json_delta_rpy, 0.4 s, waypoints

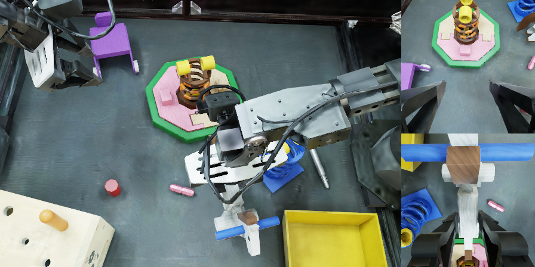R -84 -87 130, 1 0 -100, -25 97 0, 26. L 101 158 207, 20 -62 -76, -95 -31 1, 50. Camera -261 -11 699, 44 -4 -90, 1 -100 5

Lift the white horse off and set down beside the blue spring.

{"right": {"position": {"x": 0.3, "y": -4.9, "z": -16.4}, "rotation": {"roll": -1.3, "pitch": 0.2, "yaw": 0.2}, "grip": 0.00}, "left": {"position": {"x": -0.1, "y": 0.0, "z": -0.1}, "grip": 0.85}}
